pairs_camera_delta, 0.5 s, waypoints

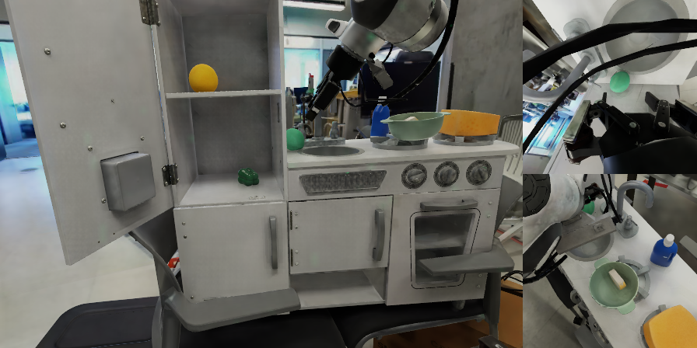R 123 -153 728, -47 70 54, -22 51 -83, 79. Camera 215, -5 -97 -24

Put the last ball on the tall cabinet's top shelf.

position x=-34 y=+60 z=+50 rotation rx=+0.5 ry=+1.1 rz=-2.0 grip=-1
